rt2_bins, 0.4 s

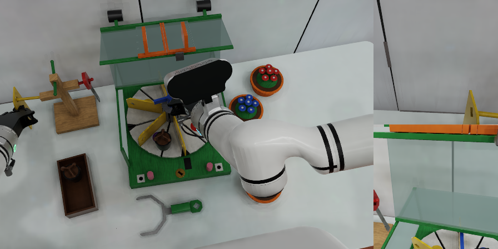R 464 -27 151, 73 17 -66, 22 -98 -1, 0. L 517 317 103, 77 4 -64, 5 -100 0, 3. Camera 103 35 782, 42 -8 -90, -19 -98 0

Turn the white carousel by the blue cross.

0 128 128 128 128 128 128 255 129 117 126 128 120 126 255
